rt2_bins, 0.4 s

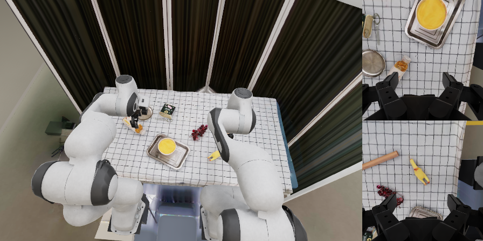R 333 -256 311, -1 -1 -100, -100 1 1, 85. L 398 230 276, -1 -2 -100, -100 0 1, 75. Camera -186 -40 1223, 54 2 -84, 7 -100 2

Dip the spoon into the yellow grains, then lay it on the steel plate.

0 128 128 128 128 128 128 0 159 120 108 126 128 128 66
